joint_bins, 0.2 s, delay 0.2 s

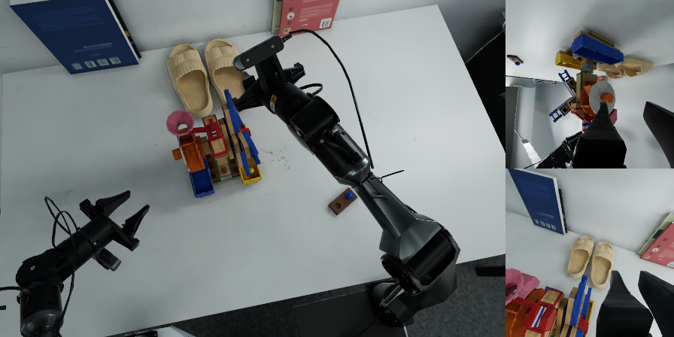R joints 29 106 -112 -15 44 13, 488 -65 334, 80 22 -56, 32 -94 8, 26. L joints 22 74 -40 -72 58 -72, 309 230 191, 59 -63 -50, 74 68 1, 47. Camera 118 13 930, 29 -6 -96, -19 -98 0

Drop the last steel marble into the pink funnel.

119 118 147 136 126 117 80 128 128 128 128 128 128 121
